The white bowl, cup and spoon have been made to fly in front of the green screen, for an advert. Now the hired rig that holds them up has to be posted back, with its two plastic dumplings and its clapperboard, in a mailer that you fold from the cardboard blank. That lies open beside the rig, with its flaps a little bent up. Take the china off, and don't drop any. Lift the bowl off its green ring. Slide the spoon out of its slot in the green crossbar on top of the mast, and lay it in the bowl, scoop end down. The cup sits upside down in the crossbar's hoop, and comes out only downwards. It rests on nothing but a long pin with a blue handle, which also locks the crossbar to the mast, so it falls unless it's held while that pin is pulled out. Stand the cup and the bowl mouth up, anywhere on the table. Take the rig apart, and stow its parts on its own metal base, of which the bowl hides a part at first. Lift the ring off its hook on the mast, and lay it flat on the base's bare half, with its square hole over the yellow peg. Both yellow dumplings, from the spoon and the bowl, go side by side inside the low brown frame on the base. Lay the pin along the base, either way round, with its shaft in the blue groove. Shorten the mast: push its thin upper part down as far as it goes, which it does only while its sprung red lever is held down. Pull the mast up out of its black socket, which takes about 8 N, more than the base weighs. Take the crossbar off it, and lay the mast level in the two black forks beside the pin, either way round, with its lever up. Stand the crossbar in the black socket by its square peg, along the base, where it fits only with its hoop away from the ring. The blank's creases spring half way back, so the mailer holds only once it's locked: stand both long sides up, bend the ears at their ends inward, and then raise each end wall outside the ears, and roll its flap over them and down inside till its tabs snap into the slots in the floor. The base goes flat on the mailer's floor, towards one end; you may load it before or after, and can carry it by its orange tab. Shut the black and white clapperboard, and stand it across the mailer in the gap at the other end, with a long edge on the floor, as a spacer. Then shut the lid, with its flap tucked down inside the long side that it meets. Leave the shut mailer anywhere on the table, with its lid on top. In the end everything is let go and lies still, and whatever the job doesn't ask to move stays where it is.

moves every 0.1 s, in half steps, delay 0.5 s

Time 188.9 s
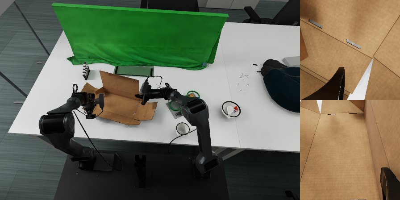C558 R487717389418551525529501596003 L422724369497597525513525404099

L473514486
L455516489
L444512496
L438504508
L437504514
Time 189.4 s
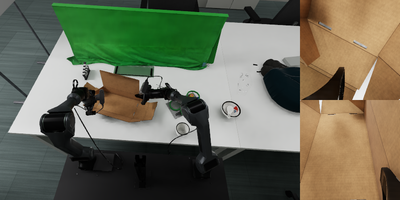C558 R487717389418551525529501596003 L422721371497597524512524404099

L457504515
L477502512
L496492524
L507482542
L512476553
